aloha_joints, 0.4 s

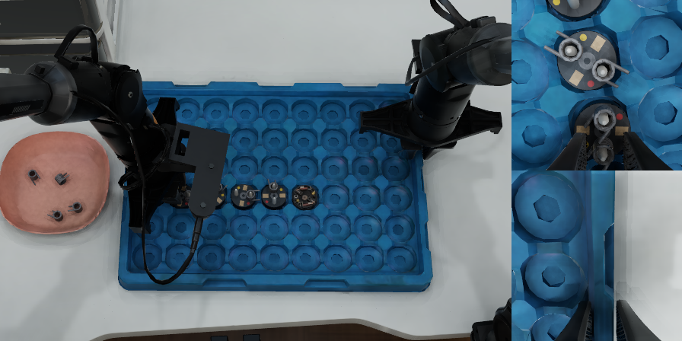R joints 10 106 -45 -3 31 20, 271 -249 30, 1 0 -100, -9 -100 0, 12. L joints -37 116 -57 -18 34 80, 236 57 34, -5 -20 -98, -97 25 0, 19. Camera -160 -11 970, 40 -3 -91, -8 -100 0
[-0.646, 2.018, -0.998, -0.317, 0.601, 1.403, 0.19, 0.166, 1.855, -0.777, -0.057, 0.547, 0.349, 0.12]

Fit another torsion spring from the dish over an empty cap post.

[-0.585, 1.851, -0.889, -0.162, 0.662, 1.224, 0.19, 0.166, 1.855, -0.777, -0.057, 0.547, 0.349, 0.00]
